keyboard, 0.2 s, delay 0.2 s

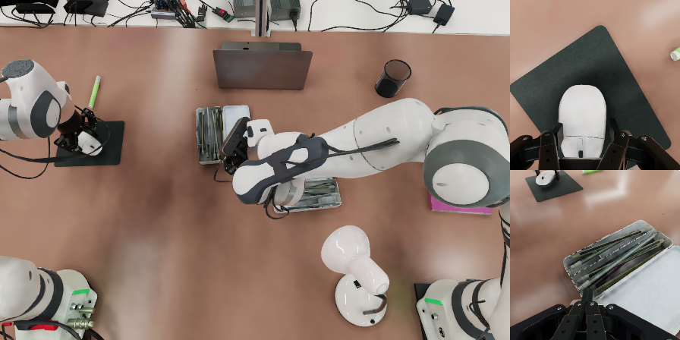R -84 926 444, -60 74 31, 45 -1 89, 1. L -532 942 502, -1 100 0, 49 1 87, 60. Camera 965, 1 92 39, 100 -1 0

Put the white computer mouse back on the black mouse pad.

R> x1 L> x40
